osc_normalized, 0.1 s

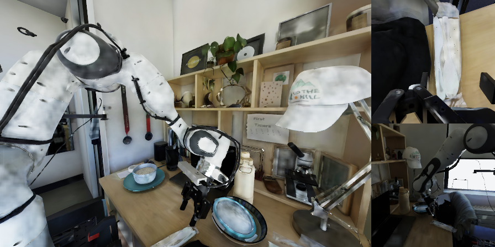R 423 -186 82, -49 10 -87, 19 98 0, 71. Camera 165 -481 483, 65 75 -13, 76 -65 0

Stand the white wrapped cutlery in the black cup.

[-0.027, 0.012, -0.071, 0.000, 0.005, 0.010, -0.60]
